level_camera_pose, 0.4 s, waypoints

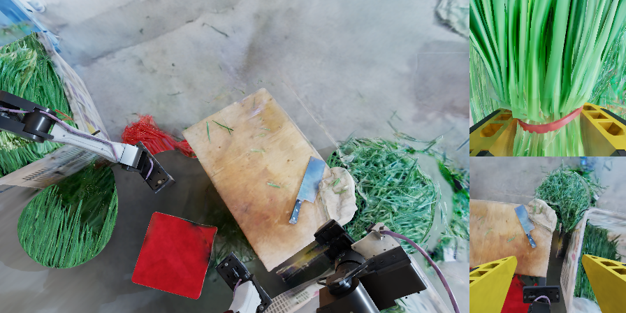R 268 587 -45, 39 86 32, 67 -3 -75, 94. L -852 838 378, -25 92 30, 84 5 54, 53. Camera 898, 0 96 28, 100 0 0
R567647239539586532567497425094 L287709345475592530584505554053

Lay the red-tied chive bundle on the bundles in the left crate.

L289708350478588542587498549014
